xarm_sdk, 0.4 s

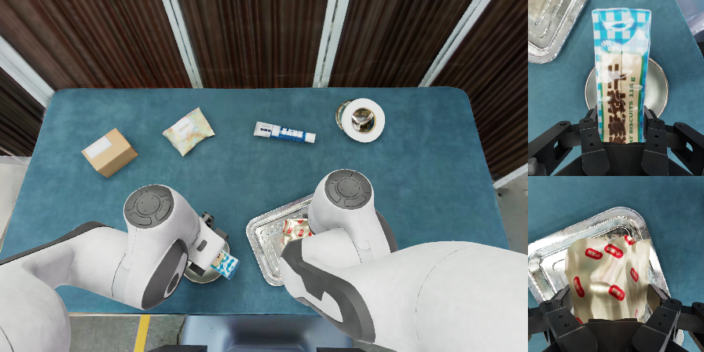R 361 -145 68, 1 -1 -100, -100 -2 -1, 79. L 323 145 86, 0 0 -100, -84 54 0, 43. Camera 195 -28 834, 38 2 -92, 2 -100 -2
right.set_servo_cartesian([360.8, -144.6, 68.2, -179.6, -0.5, -88.7])
right.set_gripper_position(790)
left.set_servo_cartesian([323.1, 144.7, 85.5, -180.0, -0.1, -122.4])
left.set_gripper_position(434)

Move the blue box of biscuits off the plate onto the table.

right.set_servo_cartesian([358.6, -146.1, 73.0, -180.1, -0.2, -87.8])
